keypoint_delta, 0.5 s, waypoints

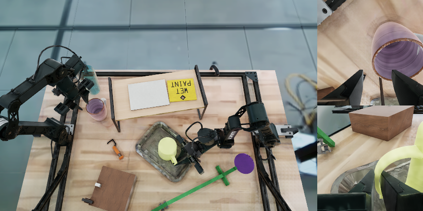R 66 1024 202, -83 28 -49, -48 10 87, 6. L -337 922 434, 19 96 -18, 58 4 82, 31. Camera 1072, -1 91 43, 100 1 0

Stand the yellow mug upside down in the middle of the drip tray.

R500503499509496484490500518 L500500500502501503497500496
